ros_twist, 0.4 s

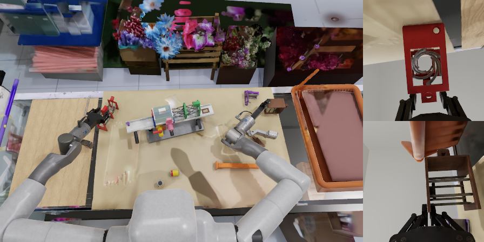R 582 -472 91, 70 -72 -1, -2 -1 -100, 4. L 556 322 96, 80 -31 -51, 37 93 1, 42. Camera 41 -40 1125, 40 -1 -92, -3 -100 -1

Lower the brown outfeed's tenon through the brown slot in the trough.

right_twist: {linear: {x: 0.001, y: 0.000, z: 0.089}, angular: {x: 0.00, y: 0.00, z: 0.00}}
right_gripper: {position: 0.000}
left_twist: {linear: {x: 0.000, y: 0.000, z: 0.000}, angular: {x: 0.00, y: 0.00, z: 0.00}}
left_gripper: {position: 0.043}
